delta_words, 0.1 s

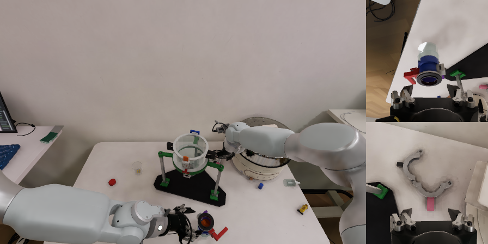R 196 770 575, -9 97 23, 96 2 26, 76. L 48 688 247, 65 71 27, -38 0 92, 70. Camera 833, -1 65 76, 100 1 0

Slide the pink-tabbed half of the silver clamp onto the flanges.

R down 4 away 6 cw 1 tipright 1 open 1 L tipaway 0 open 1
